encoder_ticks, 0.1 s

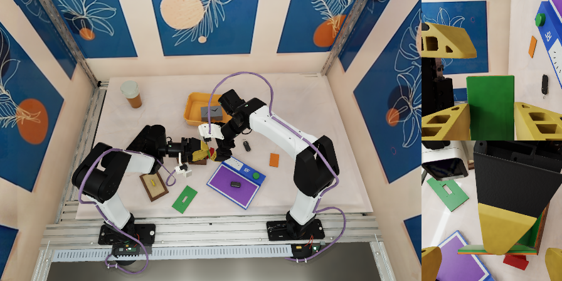R joints 36 101 86 -57 -36 -64, 263 -8 173, -14 63 -77, 97 23 2, 83. L joints -26 99 34 53 65 101, 262 15 149, -2 -100 -9, -1 9 -100, 36. Camera -172 -12 961, 51 0 -86, -2 -100 -2
2453,3193,3027,1394,1639,1325,83,1757,3169,2436,2648,2788,3195,36

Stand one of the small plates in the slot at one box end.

2459,3203,3031,1401,1642,1331,84,1757,3169,2436,2648,2788,3195,25
